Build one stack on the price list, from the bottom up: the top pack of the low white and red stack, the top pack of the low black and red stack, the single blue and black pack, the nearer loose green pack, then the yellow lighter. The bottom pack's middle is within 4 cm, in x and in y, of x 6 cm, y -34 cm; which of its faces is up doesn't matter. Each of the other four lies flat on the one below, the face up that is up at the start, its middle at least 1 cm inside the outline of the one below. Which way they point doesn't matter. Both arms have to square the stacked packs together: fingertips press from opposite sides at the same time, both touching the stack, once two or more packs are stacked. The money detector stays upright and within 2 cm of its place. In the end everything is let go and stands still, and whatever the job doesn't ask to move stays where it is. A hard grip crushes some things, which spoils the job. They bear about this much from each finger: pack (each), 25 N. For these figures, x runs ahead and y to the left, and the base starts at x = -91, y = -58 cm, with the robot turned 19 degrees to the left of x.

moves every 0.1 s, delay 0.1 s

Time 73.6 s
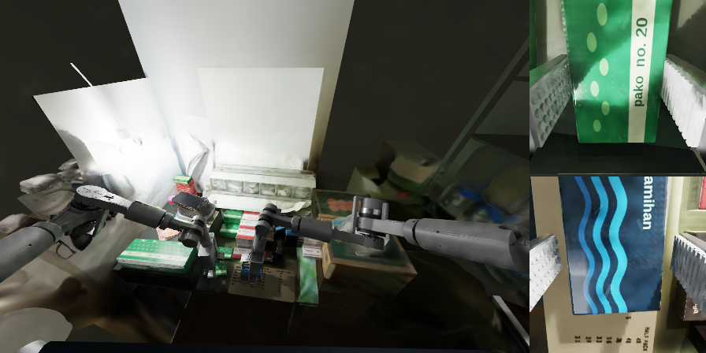C535 R486685337487599508509493599068e569595318 L443697343500600499506499400052e380578334 E500536

L500500500500500500494
hold
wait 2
R500495500 L500494500
R501490499 L500488500
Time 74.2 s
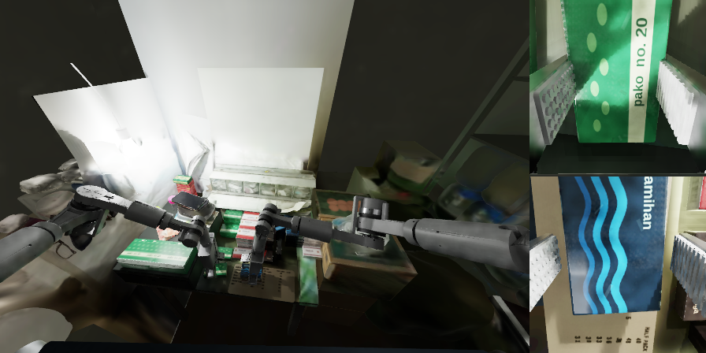C535 R487685337487599508509493599068e569595318 L443696342500600499506499400047e380577334 E500536

R502489499 L500487500
R501493500 L500492501
R502494500 L500491501
R504492500e505491508 L500487500
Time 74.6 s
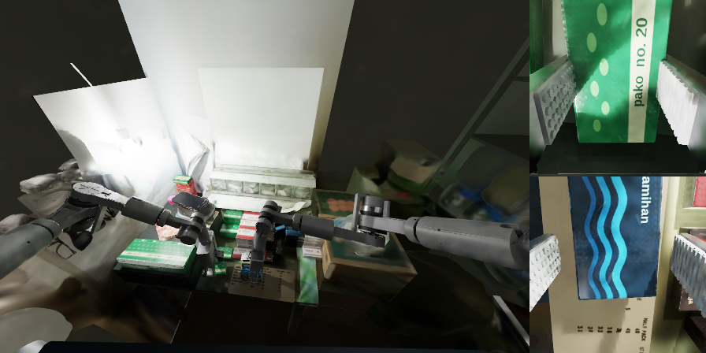C535 R487681336487599508509493599068e571594320 L443692343500600499506499400047e379575335 E500536

R504490500e505490509 L501486501500501500500
R504490501 L500486501
R504491499 L500486501
R504490499 L500486501
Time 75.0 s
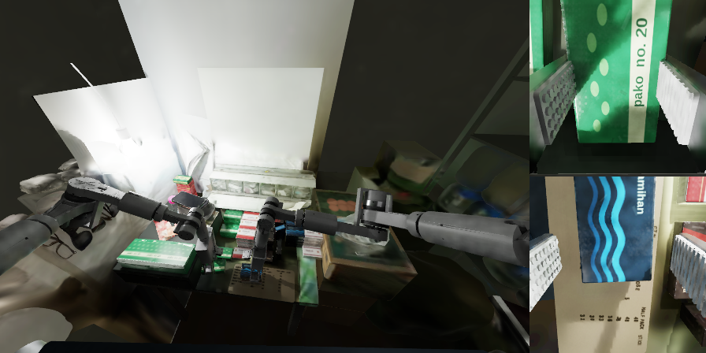C535 R489677336487599508509493599068e573591322 L443686343500600499505499400047e378572336 E500536

R503494500 L500491501
R507498501500500501495 L502492501500501500500
R512500500499500501495 L504489501
R514500499499500501495e516498506 L505487502
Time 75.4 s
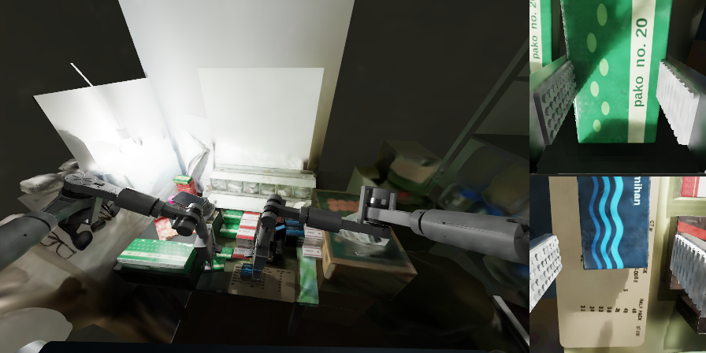C535 R492675336485599508509494599064e577591323 L444681343499600498505499400047e378569337 E500536

R515500500500500501492e517497506 L505488501501501500500
R515500501500500500492 L505488501501502500500
R514500500499500501492 L505488501
R512500500499500501492 L505489501
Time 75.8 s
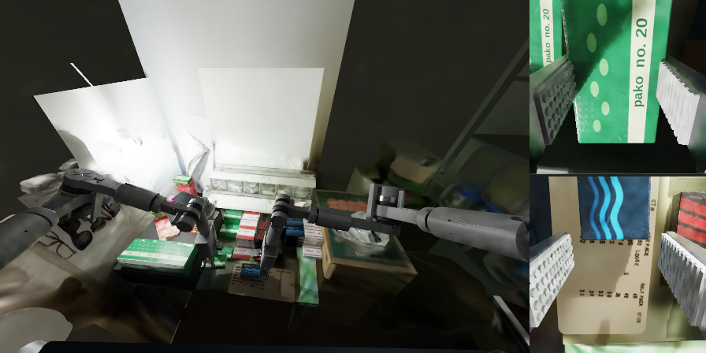C535 R498675335484599507508495599053e584591325 L446676343499600499503499400047e379566338 E500536

R513502501499500500492 L508494501500501500500
R513503500499500501492 L512498502
R514503500499500501492 L514499502500501500500
R514503500499500501492 L514498501
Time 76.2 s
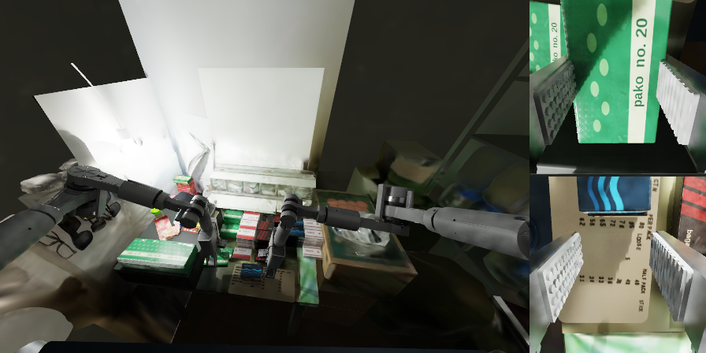C535 R504676335483598505509496600041e590592325 L450674344499600499502499400047e382565339 E500536

R514503500500500501492 L514498501500502499500
R514503499500500501492 L514499501
R512503500499501501495 L512499501
R512504500499501500492 L512499501500501500500
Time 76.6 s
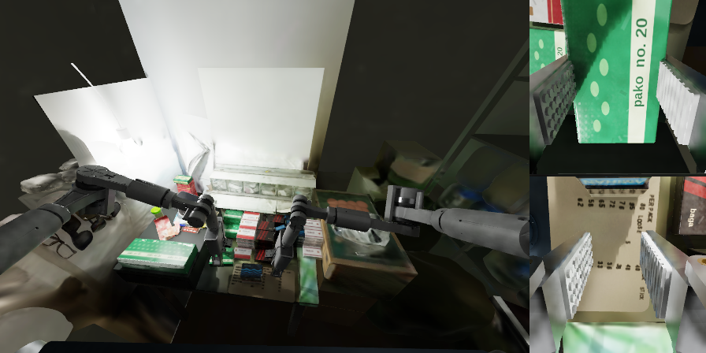C535 R509677335482598504509497600027e597592325 L455674344500600499500499400047e387565340 E500536

R513505500499500500493 L514500501
R513505499499500501495 L514500501500502500500
R514505499 L514500502
R514506500499500501500 L514500502
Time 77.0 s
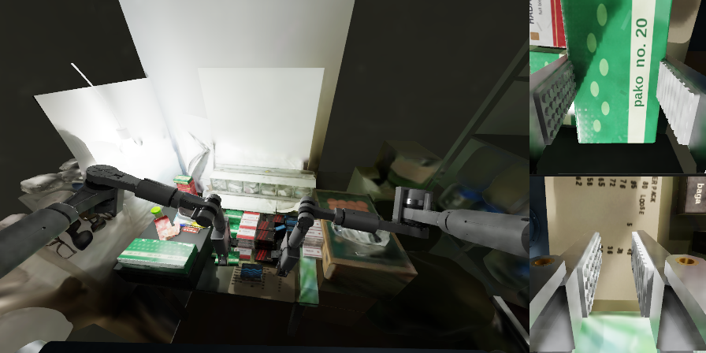C535 R514679335481598504510498600020e603593324 L461674345500600499498499400047e393565341 E500536

R513506500 L514500501
R512505500 L512500501500501500500
R506502499 L513500501
L514500501500502500500
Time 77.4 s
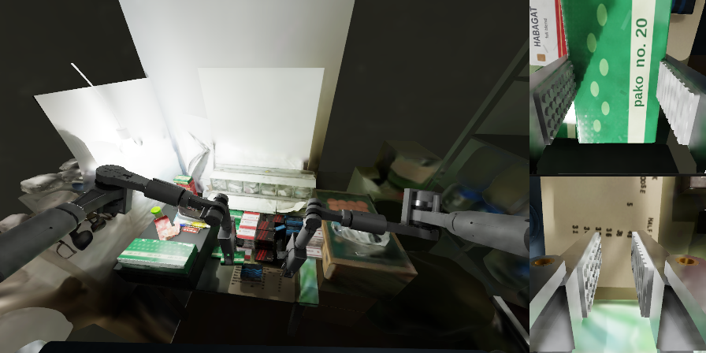C535 R519681334480598503510499600020e607594323 L467674345500600499498499400047e398566341 E500536

L514500501
L514500501
L514500501500501500500
L513500501
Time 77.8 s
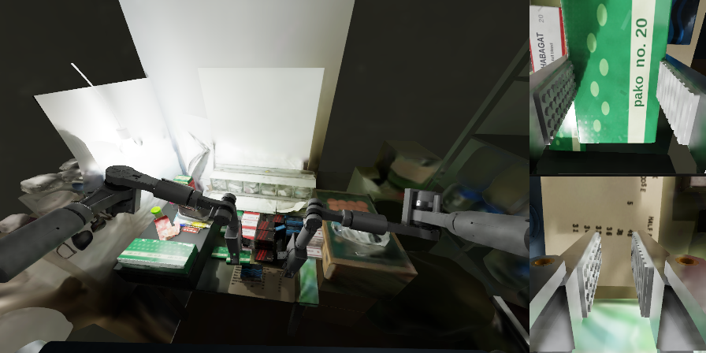C535 R519681334480598503510499600020e608594323 L473674345500600499496499400047e404566341 E500536

L511500501500501500500
L507500501
L507499501
L508500501500501500500
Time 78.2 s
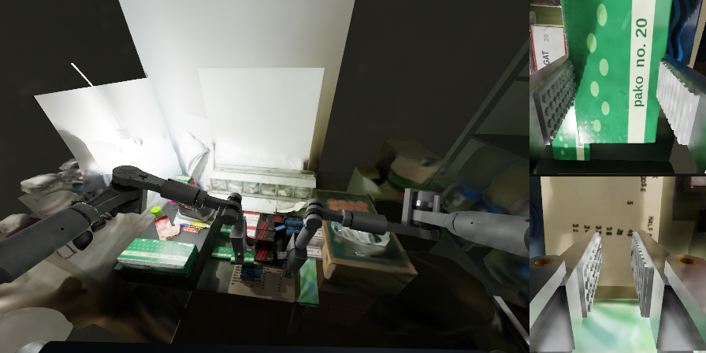C535 R519681334480598503510499600020e608594323 L476674346500600499495499400047e408566341 E500536

L508500500
L507500500
L507500501
L506500501500501500500
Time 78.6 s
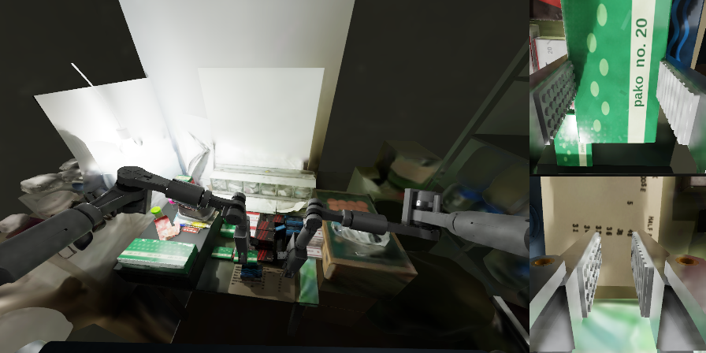C535 R519681334480598503510499600020e608594323 L479674346500600499494499400047e411566340 E500536

L506500500
L505500500
L505500500
L504500501
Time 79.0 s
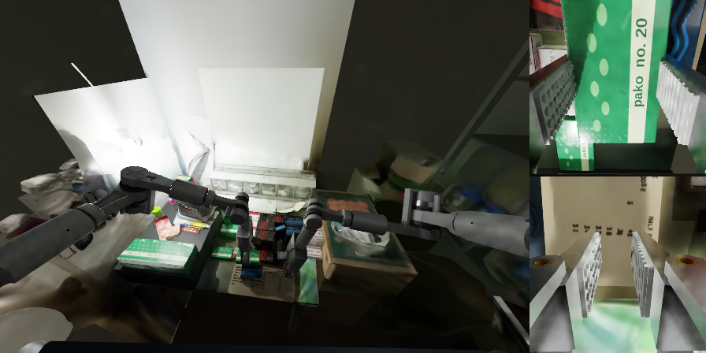C535 R519681334480598503510499600020e608594323 L482674346500600499493499400047e413567340 E500536

L504500501
L504500500500501500500
L505500500
L505500500
